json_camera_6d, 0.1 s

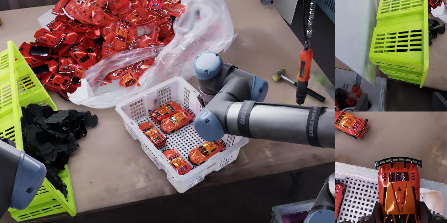R 172 21 1260, 23 46 86, 74 49 -46, 56. L -384 111 814, -21 27 94, 90 -31 29, 87. Camera 1095, 0 -68 -73
{"right": {"position": [0.172, 0.021, 1.260], "rotation": [0.630, -0.742, 0.230, 0.742, 0.488, -0.459], "gripper": 0.056}, "left": {"position": [-0.384, 0.111, 0.814], "rotation": [-0.370, -0.912, 0.177, 0.904, -0.310, 0.293], "gripper": 0.087}}

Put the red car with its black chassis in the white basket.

{"right": {"position": [0.093, 0.001, 1.278], "rotation": [0.769, -0.628, 0.124, 0.577, 0.595, -0.560], "gripper": 0.030}, "left": {"position": [-0.384, 0.111, 0.814], "rotation": [-0.370, -0.912, 0.177, 0.904, -0.310, 0.293], "gripper": 0.087}}
